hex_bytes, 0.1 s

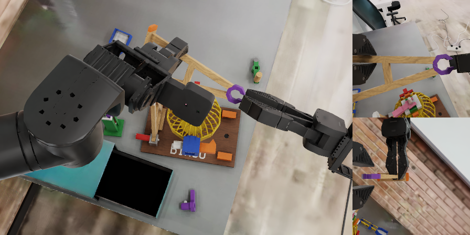R 137 647 262, -90 3 44, 33 71 62, 35. L 3 627 351, 30 70 64, -45 70 -55, 13. Camera 1013, 0 94 33, 100 0 0

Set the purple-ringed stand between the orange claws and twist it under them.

8027FE84E800800800AF3800800800800800800FFF
